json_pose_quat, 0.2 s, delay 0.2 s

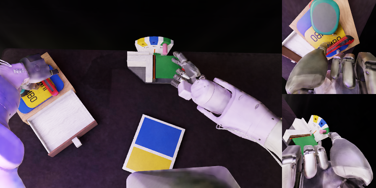R 616 -60 133, 72 69 1, -1 -1 100, 38, tips -58 -71 198, -53 -116 198, -28 -77 100, -9 -79 93, 10 -87 83. L 566 396 93, 22 26 -94, 75 -66 0, 40, tips -52 72 198, -51 120 199, -23 75 103, -3 77 97, 16 85 87. Camera 172 64 1050, 33 -1 -95, -2 -100 0
{"right": {"position": [0.616, -0.060, 0.133], "rotation": [0.279, 0.277, 0.648, 0.653], "gripper": 0.038, "thumb": [-0.058, -0.071, 0.198], "index": [-0.053, -0.116, 0.198], "middle": [-0.028, -0.077, 0.100], "ring": [-0.009, -0.079, 0.093], "little": [0.010, -0.087, 0.083]}, "left": {"position": [0.566, 0.396, 0.093], "rotation": [0.071, -0.896, -0.408, -0.157], "gripper": 0.040, "thumb": [-0.052, 0.072, 0.198], "index": [-0.051, 0.120, 0.199], "middle": [-0.023, 0.075, 0.103], "ring": [-0.003, 0.077, 0.097], "little": [0.016, 0.085, 0.087]}}

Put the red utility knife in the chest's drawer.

{"right": {"position": [0.617, -0.060, 0.133], "gripper": 0.037}, "left": {"position": [0.566, 0.396, 0.089], "rotation": [0.070, -0.896, -0.409, -0.156], "gripper": 0.039, "thumb": [-0.053, 0.071, 0.198]}}
